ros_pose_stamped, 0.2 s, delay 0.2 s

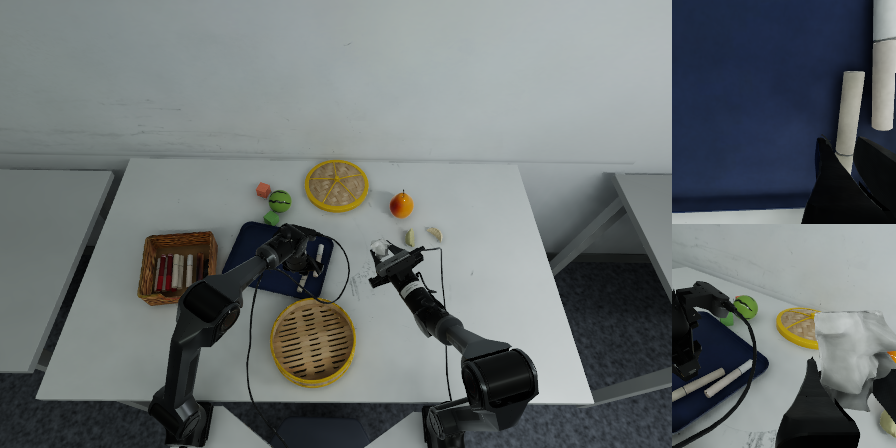R 376 -156 182, 87 43 -23, 47 -87 15, 43. L 385 62 45, 13 -2 -99, -27 -96 -1, 23. Camera -103 -31 1045, 54 -1 -84, 1 -100 2
right_pose: {position: {x: 0.3763, y: -0.1562, z: 0.1821}, orientation: {x: -0.747, y: -0.238, z: -0.614, w: 0.094}}
right_gripper: {position: 0.0426}
left_pose: {position: {x: 0.3848, y: 0.0619, z: 0.0451}, orientation: {x: 0.989, y: -0.134, z: 0.064, w: 0.004}}
left_gripper: {position: 0.0235}

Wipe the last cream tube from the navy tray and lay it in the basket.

right_pose: {position: {x: 0.3763, y: -0.1562, z: 0.1820}, orientation: {x: -0.747, y: -0.237, z: -0.614, w: 0.094}}
right_gripper: {position: 0.0381}
left_pose: {position: {x: 0.3850, y: 0.0533, z: 0.0429}, orientation: {x: 0.989, y: -0.134, z: 0.069, w: 0.008}}
left_gripper: {position: 0.0231}
